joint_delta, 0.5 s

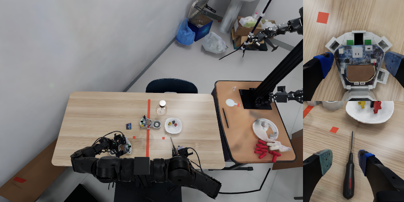R joints -25 53 -39 88 43 -10 28, 203 -199 77, 83 29 -47, 33 -94 0, 35. L joints -26 -57 72 80 -24 -30 2, 214 146 39, 16 -56 -81, -97 -26 -1, 72. Camera -127 -34 1291, 49 1 -87, 2 -100 1

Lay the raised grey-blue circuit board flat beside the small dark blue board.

R500500500500500500500501 L495503494533482503542460
